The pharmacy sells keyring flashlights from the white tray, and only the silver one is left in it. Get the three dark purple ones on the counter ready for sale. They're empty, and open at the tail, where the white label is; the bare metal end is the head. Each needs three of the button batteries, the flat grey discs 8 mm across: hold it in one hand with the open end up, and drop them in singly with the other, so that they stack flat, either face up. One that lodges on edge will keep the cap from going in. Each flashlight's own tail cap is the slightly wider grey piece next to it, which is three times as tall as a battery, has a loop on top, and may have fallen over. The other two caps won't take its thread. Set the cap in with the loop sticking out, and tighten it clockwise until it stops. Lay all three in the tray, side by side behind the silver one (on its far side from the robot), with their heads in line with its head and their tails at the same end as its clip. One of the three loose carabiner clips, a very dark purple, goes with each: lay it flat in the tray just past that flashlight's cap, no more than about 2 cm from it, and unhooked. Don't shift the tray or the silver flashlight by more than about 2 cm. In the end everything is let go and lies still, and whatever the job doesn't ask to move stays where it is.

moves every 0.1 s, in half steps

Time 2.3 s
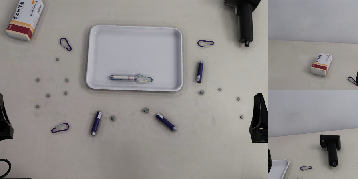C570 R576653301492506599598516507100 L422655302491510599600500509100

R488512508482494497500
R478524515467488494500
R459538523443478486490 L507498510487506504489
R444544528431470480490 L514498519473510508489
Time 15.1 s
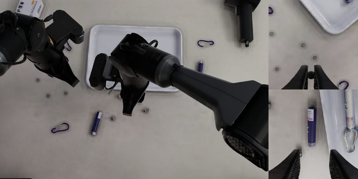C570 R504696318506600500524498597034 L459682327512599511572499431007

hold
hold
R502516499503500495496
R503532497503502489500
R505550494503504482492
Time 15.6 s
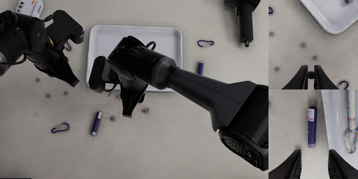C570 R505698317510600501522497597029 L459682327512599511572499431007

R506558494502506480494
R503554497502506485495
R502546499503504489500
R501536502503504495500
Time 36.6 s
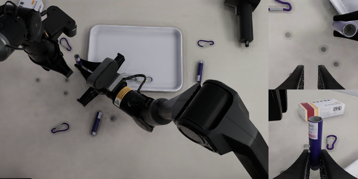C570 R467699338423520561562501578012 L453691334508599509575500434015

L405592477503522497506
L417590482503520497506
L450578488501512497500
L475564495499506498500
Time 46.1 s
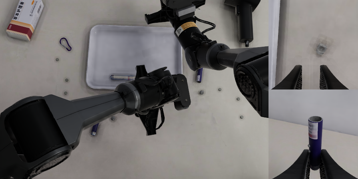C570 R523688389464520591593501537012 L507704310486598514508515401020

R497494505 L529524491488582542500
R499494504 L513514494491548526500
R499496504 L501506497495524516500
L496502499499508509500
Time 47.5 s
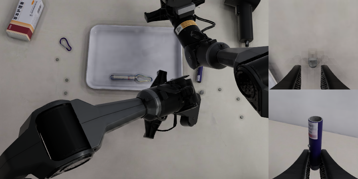C570 R522687389464520591593501537012 L510707309476596514478509403021

L502522499498494501500
L502520499
L504516501
L504516501
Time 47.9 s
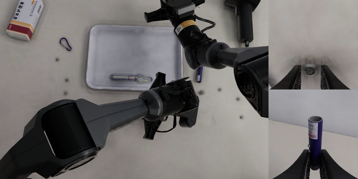C570 R522687389464520591593501537012 L509710309474596513479508402021

L507512502
L507508502
L506506500
L504506501
L504504501501498497495
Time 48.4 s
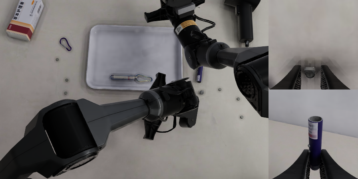C570 R522687389464520591593501537012 L509710309474596513479508402021

L506504500501498497495
L504504501501498497491
L503504501499498498492
L503504501499498498493
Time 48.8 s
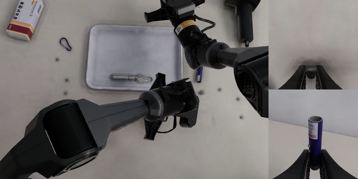C570 R522687389464520591593501537012 L509710309474596513480508402011

L502502499499500498495
L502502499500500500495
L502502499500500500495
L501502502500500500506
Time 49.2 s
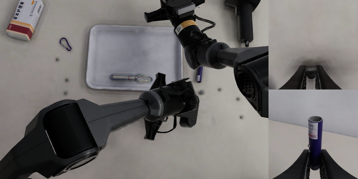C570 R522687389464520591593501537012 L509710309474596513481508402010

hold
L501478502501500496500
L503452501502502493500
L474442525510492484500
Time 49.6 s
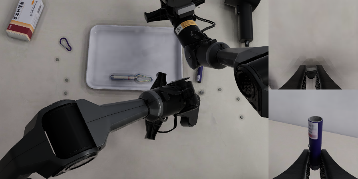C570 R522687389464520591593501537012 L510709309476596514481510402010

L447436544518482478500
L412448565527472466500
L393458580534466456500
L385466580536462447500
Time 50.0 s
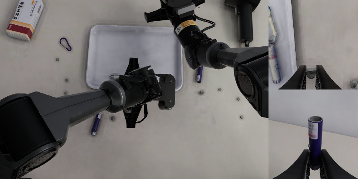C570 R522687389464520591593501537012 L496703318491597524499524403010

L384470576535462443500
L384474564533460439500
L385476555531458440500
L385480542527454439500
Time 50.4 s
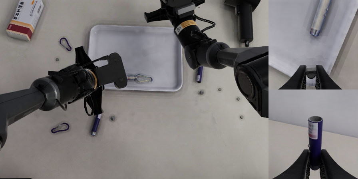C570 R522687389464520591593501537012 L476701328513591540533534412010

L386484536523452438500
L389488527520450437500
L389490520518448438500
L394492510514446437500
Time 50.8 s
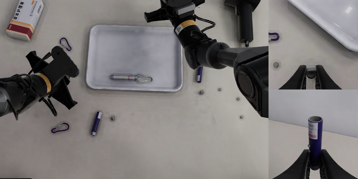C570 R522687389464520591593501537012 L459702332527581552563527427010

L397494505511442436500
L420500498508452445500
L439508494504460453500
L467514494504476472500
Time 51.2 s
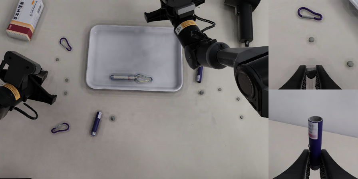C570 R522687389464520591593501537012 L443703333532568566588505453010

L484518495502490487500
L496522495
L495524497
L495524497
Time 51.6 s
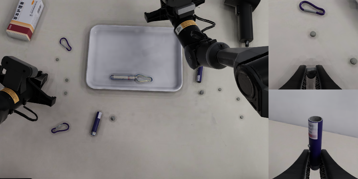C570 R522687389464520591593501537012 L442707333534566567590499456010

L495524497
L497516497
L497508497
L496502495
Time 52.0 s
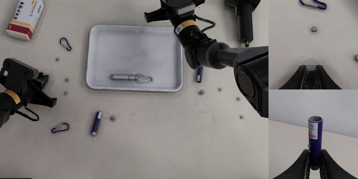C570 R522687389464520591593501537012 L442710333534566567590499456010

L496500495
L498500494
L496500495
L497498497
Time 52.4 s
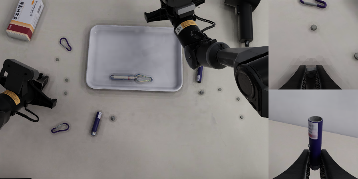C570 R522687389464520591593501537012 L442710332534566567590499456010

hold
hold
hold
L500498500502500499514
L501498502502500499512
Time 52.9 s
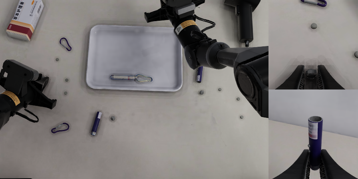C570 R522687389464520591593501537012 L442710332534566567590499456018

L501496502502500499507
hold
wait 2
L500480500
L500462500
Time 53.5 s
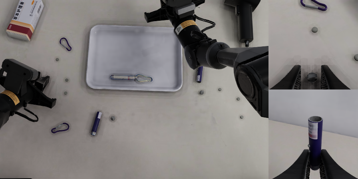C570 R522687389464520591593501537012 L442708333533564569590500456022

L502462499489490499500
L506474494477480499500
R478506484499494498500 L505490494461462497500
R454510468501490497500 L499498498455448495500
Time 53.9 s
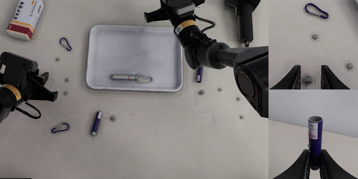C570 R521687389463520591593501537012 L443703332526572565595495468022

R418516440501482497500 L496504499451434490500
R392524417503474497500 L495506497450428488500
R383530401503470497500 L496504495452426486500
R385532394503470495500 L500502494453424485500
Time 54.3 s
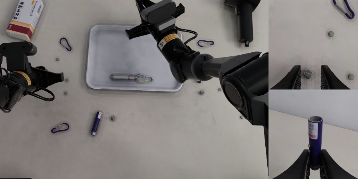C570 R505688377452518586587499549012 L442703332508586550599486509022

R391538385501470496500 L500502494455424485500
R395540380501468496500 L500504494456424487500
R402540376501468496500 L499510490454426487500
R408538374503468495500 L502510487452424486500
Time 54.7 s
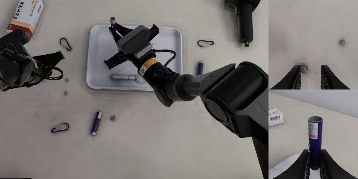C570 R488693359438519576577497564012 L442702333498595532585484551022

R415538369503468495500 L502510485452424486500
R420538366503468495500 L502508485452426488500
R436534384503472497500 L502508485453430490500
R452532402501478497500 L502508485455434489500
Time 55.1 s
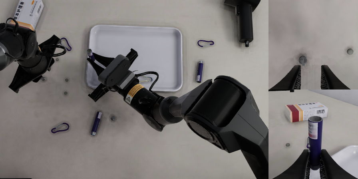C570 R474696340426518565565494576012 L443702333498599510557493582022

R477524440501486497500 L500508485467456494500
R494518468499494498500 L500506485480478498500
R502514485 L499504490489492499500
R503514489 L500504492492498500500
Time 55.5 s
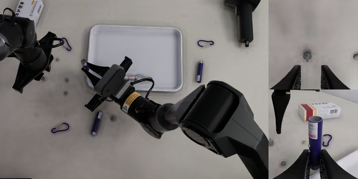C570 R472697335424518562562494578011 L444703332499600501545499589022

R505514490 L500504492492498500500
R505514490 L498504494492498502500
R504512492 L498504494
R500506494 L499502496
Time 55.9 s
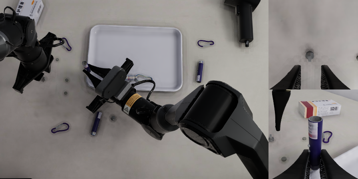C570 R473698334424518562562494578011 L444703331499600499544502590022

R499502496
hold
hold
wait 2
L494512502500498500500
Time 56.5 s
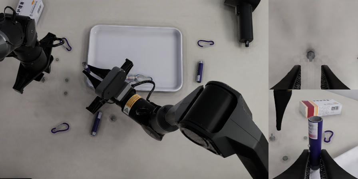C570 R472699334424519562562494578011 L444703331499600498543502590022

L487524504500492500500
L487528506502492499500
L489526506502494499500
L495522504
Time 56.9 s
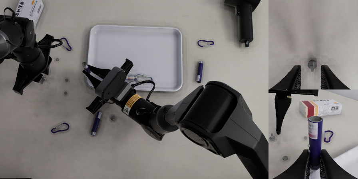C570 R472699334424519562562494578011 L442706331499600496540504591022

L498520501
L500516500
L500510500
L500506500
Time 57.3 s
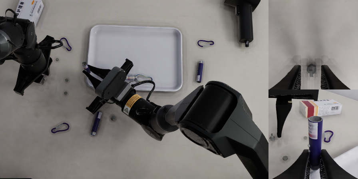C570 R472699334424519562562494578011 L442708331499600496540504591022

L499504498
L499504498
L499504498
hold
hold
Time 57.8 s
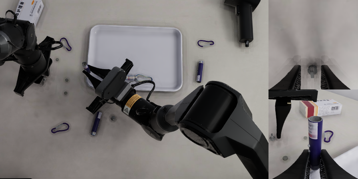C570 R472699334424519562562494578011 L442709331499600497540504591022

hold
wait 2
L501502502
L501504502
L500502500
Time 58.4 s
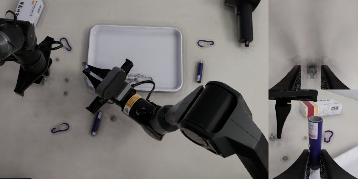C570 R472699334424519562562494578011 L442709331499600497540503592022

hold
hold
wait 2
R500500500500500500490 L500502500500500500478
L500502500500500500478
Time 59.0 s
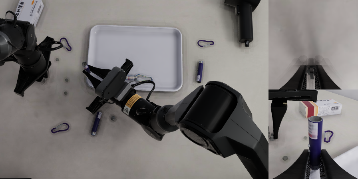C570 R472699334424519562562494578011 L442709331499600497540503592010

L500502500500500500491
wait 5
L504476499500504500498
L510452497500508500498
L525434492502550499498
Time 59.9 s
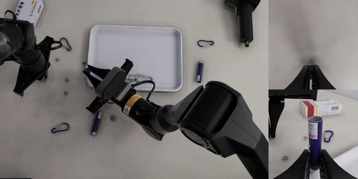C570 R472699334424519562562494578011 L442707331499600497542503591003

L539422492506588498498
L555422489508622498498
L562426485508634500498
L566428483506636500498
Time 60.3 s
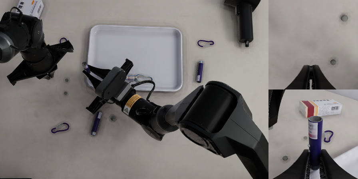C570 R472699334424519562562494578011 L450697329500600500587500549003

L567428481506636500498
L565426482509636501498
L565426482509638501498
L565434492509630503498
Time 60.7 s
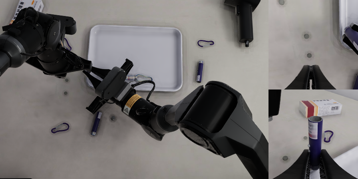C570 R472699334424519562562494578011 L460689326502600502597499476003

L563440501509622503498
L561456521507580502498
L560468538505544503498
L539482530503516501498
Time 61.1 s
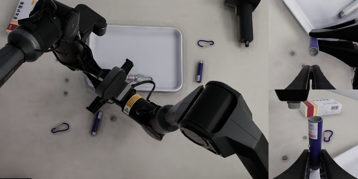C570 R473699334424519562562494578011 L470683330503600505578500438003

L519490515
L505492503
L504492501
L502492499
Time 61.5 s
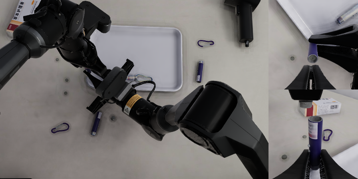C570 R473699334424519562562494578011 L471683331503600505578500437003

L502492499
L502492499
L502494499
L500496500
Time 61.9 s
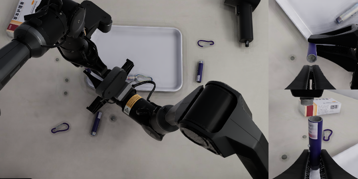C570 R473699334424519562562494578011 L471682331503600505577501437003

hold
hold
L501500502499478498498
L503502503499456498498
L504504505496420495498
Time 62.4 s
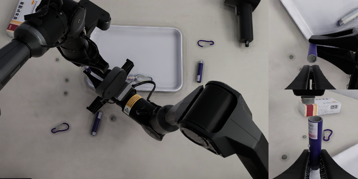C570 R473699334424519562562494578011 L471682331503600505585500447003

L506508505496396493498
L506510505494382494498
L506510505496376493498
L504508505496394493498
